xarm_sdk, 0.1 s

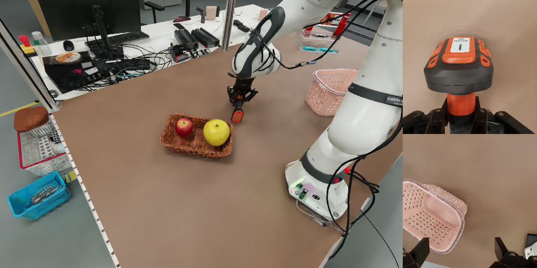R 231 -289 370, -11 31 -95, -3 -95 -31, 88. L 449 436 50, 0 0 -100, -73 -68 0, 34. Camera 2 1096 671, 48 -46 -75, -63 -77 8
right.set_servo_cartesian([231.1, -288.8, 369.7, -162.1, 6.7, 0.5])
right.set_gripper_position(850)
left.set_servo_cartesian([448.9, 436.3, 49.9, -179.8, -0.1, -47.1])
left.set_gripper_position(328)

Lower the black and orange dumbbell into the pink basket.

right.set_servo_cartesian([231.1, -289.0, 369.9, -162.1, 6.7, 0.5])
left.set_servo_cartesian([435.8, 413.3, 116.8, -179.9, -0.1, -50.6])
left.set_gripper_position(1)
